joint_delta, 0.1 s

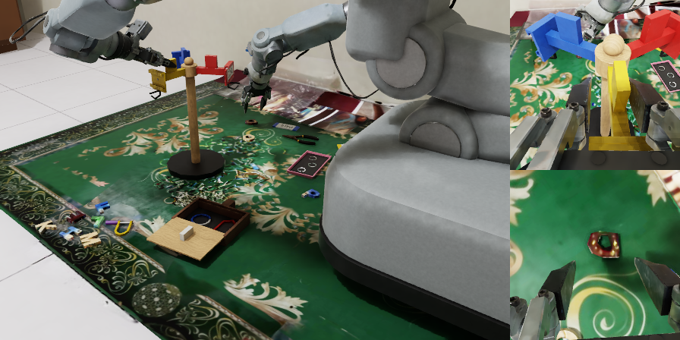R joints -31 65 -21 58 92 -17 54, 581 -306 63, 37 -26 -89, -54 -84 2, 57. L joints -3 -54 58 -43 -55 -20 76, 559 98 327, -8 -88 -47, -100 10 0, 32. Camera -365 993 696, 51 -71 -48, -81 -58 -1

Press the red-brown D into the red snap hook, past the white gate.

R511508510472515490488501 L487500533500477492494501
